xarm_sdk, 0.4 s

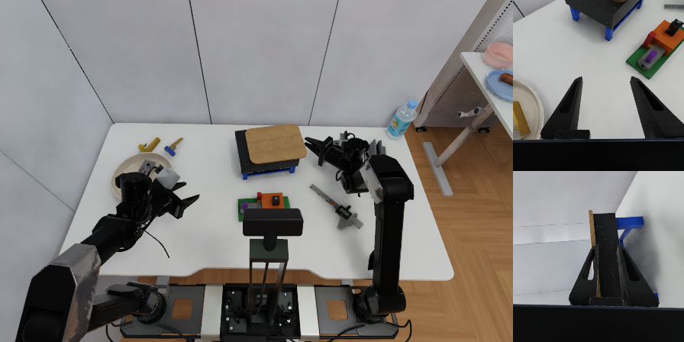R 506 -170 81, 68 72 -13, -9 -9 -99, 24. L 264 207 152, 65 -57 -50, -66 -75 -1, 58. Camera -133 22 853, 56 -1 -83, 0 -100 1
right.set_servo_cartesian([506.2, -170.4, 80.9, -97.6, 0.3, -43.3])
right.set_gripper_position(210)
left.set_servo_cartesian([264.2, 207.0, 152.0, -179.0, -59.8, -42.3])
left.set_gripper_position(508)

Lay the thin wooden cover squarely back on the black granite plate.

right.set_servo_cartesian([500.7, -140.0, 82.1, -101.1, 0.3, -42.4])
right.set_gripper_position(207)
left.set_servo_cartesian([264.4, 206.8, 152.2, -179.0, -59.9, -42.3])
left.set_gripper_position(518)
